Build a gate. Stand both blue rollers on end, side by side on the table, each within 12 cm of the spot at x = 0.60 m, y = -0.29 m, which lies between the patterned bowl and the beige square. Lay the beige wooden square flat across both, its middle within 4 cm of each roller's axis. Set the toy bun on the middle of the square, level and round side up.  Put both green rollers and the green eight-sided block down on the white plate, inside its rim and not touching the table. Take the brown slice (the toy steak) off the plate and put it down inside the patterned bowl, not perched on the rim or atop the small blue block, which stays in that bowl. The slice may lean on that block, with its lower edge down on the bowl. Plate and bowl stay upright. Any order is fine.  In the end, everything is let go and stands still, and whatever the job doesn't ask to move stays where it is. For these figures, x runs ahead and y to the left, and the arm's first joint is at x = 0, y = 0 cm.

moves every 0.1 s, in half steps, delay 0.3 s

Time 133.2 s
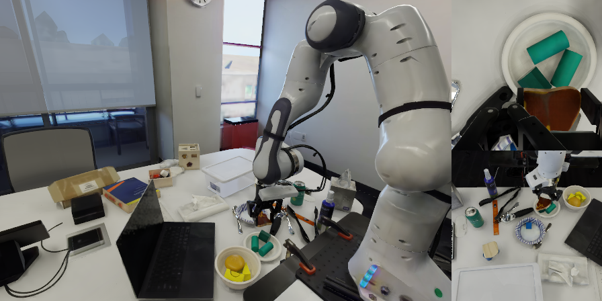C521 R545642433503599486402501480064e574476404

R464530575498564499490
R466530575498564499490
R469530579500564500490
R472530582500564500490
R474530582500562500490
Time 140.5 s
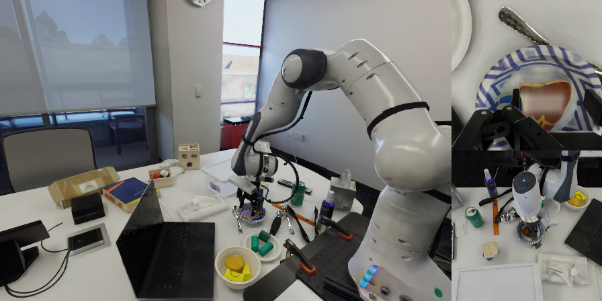C521 R532654469488599491432499574073e568496417

R500460415499446496500
R496476407499444496500
R493482409501442498500
R491484414502442499500
R492482419504442499500
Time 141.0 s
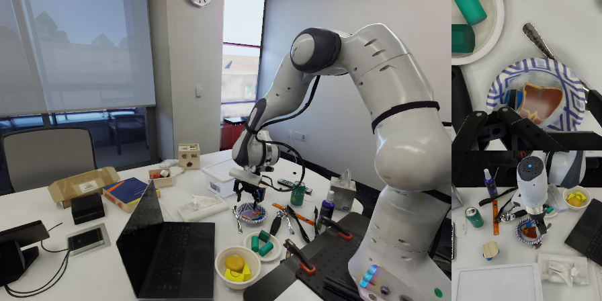C521 R531645460492599487413499550079e570486411

R493482423504442499500
R493480423504442501500
R491480424504444501500
R492480427506444502500
R492480427506444502500
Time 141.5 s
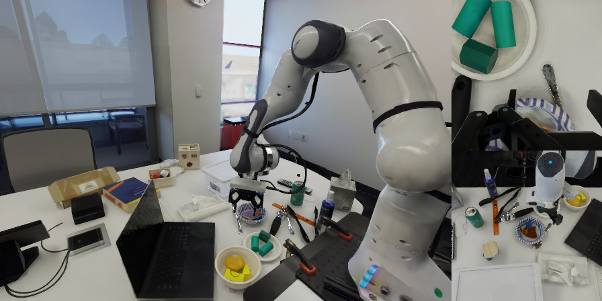C521 R527645444497599483401500515079e568484408

R490482426506442502500
R490482426506442502500
R490482426506442502500
R490482426506442502500
R489480428506442502500
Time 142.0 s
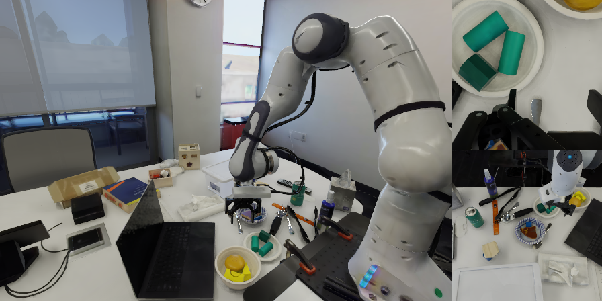C521 R524645431502598482402498480079e566482405

R489480428506444502500
R489480430506444502500
R489480430504444501500
R488482432503444503500
R489482438503448503500
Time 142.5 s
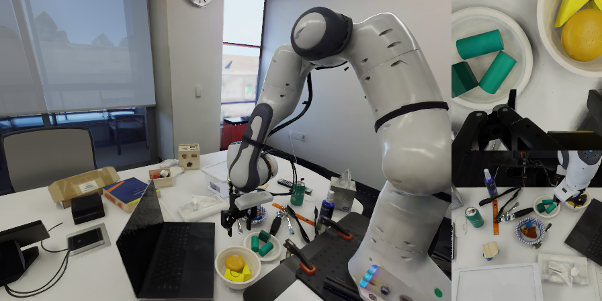C521 R521646417507598484416497446079e562481400

R493482452505458504500
R495482461506466502500
R496482470506470502500
R497482474506474502500
R499482481505478504500
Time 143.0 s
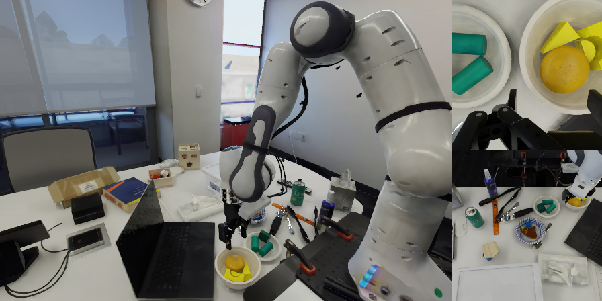C521 R518646405511598486435496424079e559480396

R501482484505482504500
R503482490505486504500
R501482488506486502500
R500482485506484502500
R498482485506486502500
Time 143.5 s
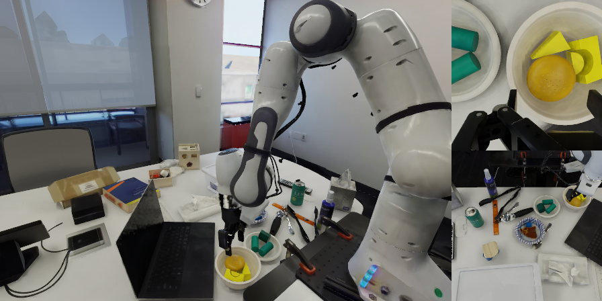C521 R517646401512598487445496416079e558480394

R500482492506490502500
R502482499506494502500
R503482503504496501500
R505482504504496501500
R505484504
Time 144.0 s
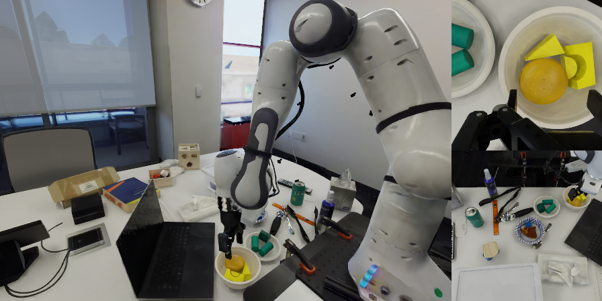C521 R516646398513598488451496413079e557479392

R505488504
R502492501
hold
hold
R500504500
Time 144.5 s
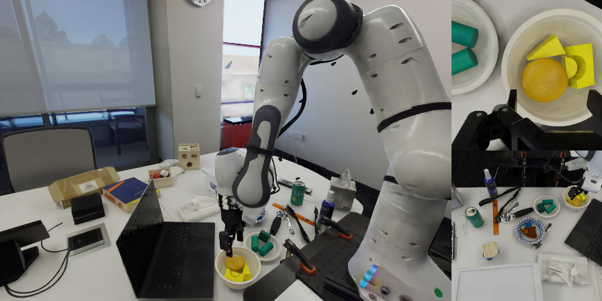C521 R517643399513599490452497412079e558478391

R499504502
R498504501
R498504499
R498504499
R498504499
R498504499
R498504499
R498504499
R498504499
R498504499
R498504499
R498504499
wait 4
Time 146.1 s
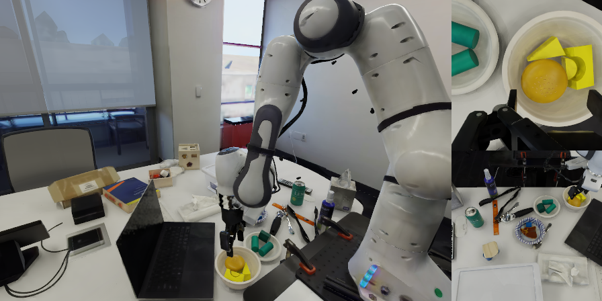C521 R517643398513599490452497412079e558477391

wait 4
R501502498501516502500
R501506498503532503500
R501510498505546504500
R505514497505552504500
R507516496505554504500
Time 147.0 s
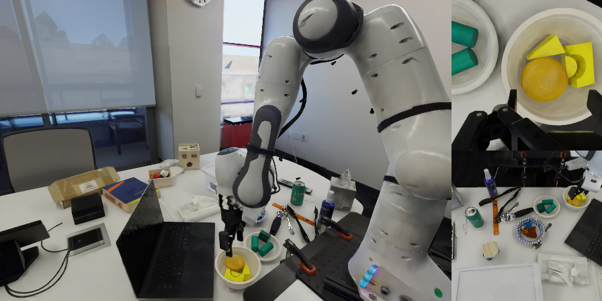C521 R516644399511599490448497415079e557478391

R506518493505556504500
R507520491506556502500
R507520491506556502500
R506522493506540502500
R506524493504524501500
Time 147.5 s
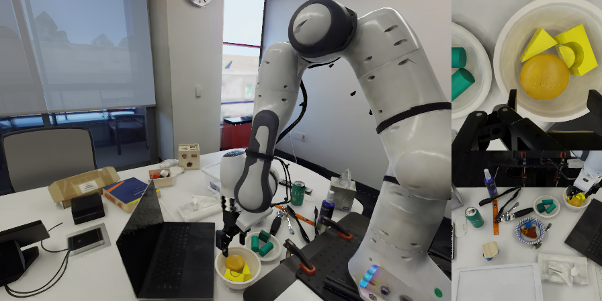C521 R516647399505599489423497437079e555480392

R507526496504512499500
R507528498502506499500
R504528501
R501528502
R499528502
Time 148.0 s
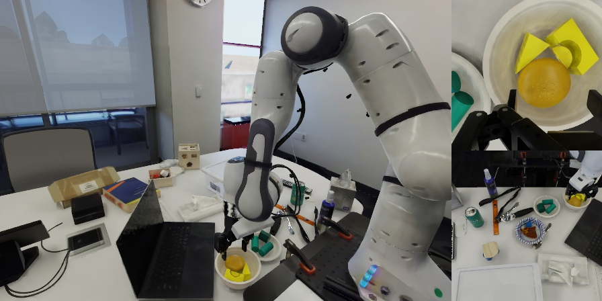C521 R517651398502599490414497449079e552484392

R499528502
R499520502
R499518502
R501516502
R501516502
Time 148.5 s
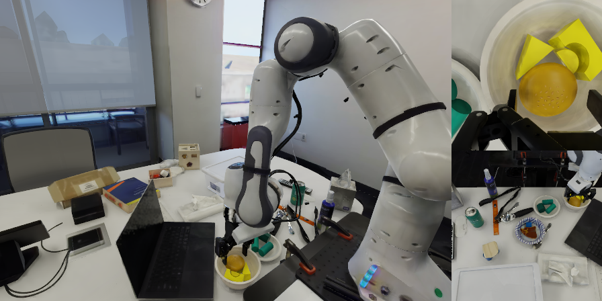C521 R517656398502599490414497450079e550488394

R501516502
R502514501
R504514501
R504510501
R503506503
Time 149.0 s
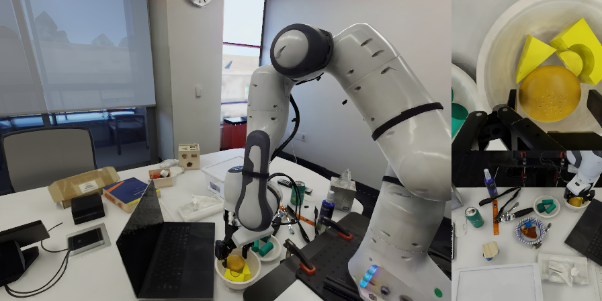C521 R517658398502599490414497450079e548490394

R501502502
R501500504
hold
hold
hold
